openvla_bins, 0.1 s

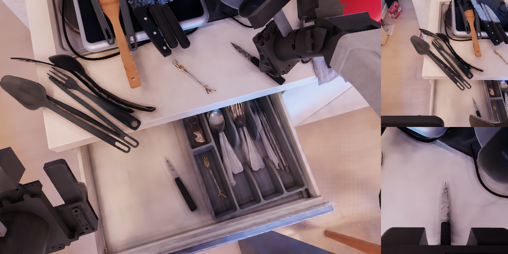R 178 -141 659, -42 -12 90, 69 -69 23, 14. L -185 100 384, -21 -48 85, 96 -28 8, 74. Camera 792, 0 -25 -97

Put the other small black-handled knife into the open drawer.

124 136 125 128 129 129 0 128 128 128 128 128 128 255
